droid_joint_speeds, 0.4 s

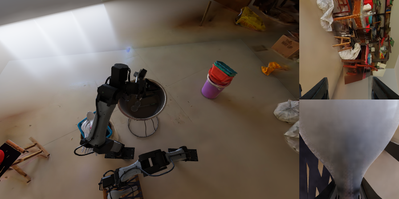R joints 110 136 92 -36 -2 2, -162 209 311, -8 15 -99, 95 31 -4, 23. L joints -21 83 119 -65 61 -55, 211 -12 874, 7 -97 -23, -14 -24 96, 47. Camera -133 8 1352, 52 2 -85, 3 -100 0

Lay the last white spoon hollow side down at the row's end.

[0.00, 0.02, -0.01, 0.02, 0.00, 0.00, 1.00, 0.00, 0.00, 0.00, 0.00, 0.00, 0.00, 0.51]
